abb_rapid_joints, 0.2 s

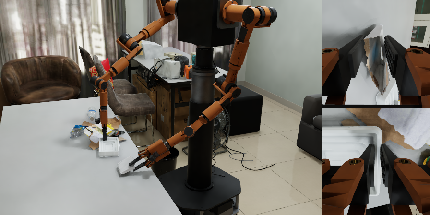R joints 159 -102 -134 11 37 63 36, 546 -224 58, -2 -10 -99, -46 -88 10, 7. L joints -92 -105 98 -46 55 -9 -121, 575 137 43, 76 -39 -52, 45 -26 86, 27. Torso joints 153. Base. Camera 1367 1445 910, -56 -76 -34, -81 59 0
T_ROB_R: MoveAbsJ [159.3,-102.5,-134.4,11.2,36.7,62.9,35.7], vmax, fine, tool0;
T_ROB_R: g_MoveTo 7.5;
T_ROB_L: MoveAbsJ [-91.9,-105.2,98.0,-45.8,54.6,-8.8,-120.6], vmax, fine, tool0;
T_ROB_L: g_MoveTo 27.0;
Set_torso [153.1];
Set_base [0.0,0.0,0.0];

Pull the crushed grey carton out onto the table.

T_ROB_R: MoveAbsJ [159.3,-102.5,-134.5,11.2,36.7,62.9,35.6], vmax, fine, tool0;
T_ROB_R: g_MoveTo 0.0;
T_ROB_L: MoveAbsJ [-91.9,-105.0,99.2,-46.1,50.6,-8.3,-117.3], vmax, fine, tool0;
T_ROB_L: g_MoveTo 0.0;
Set_base [0.0,0.1,0.0];
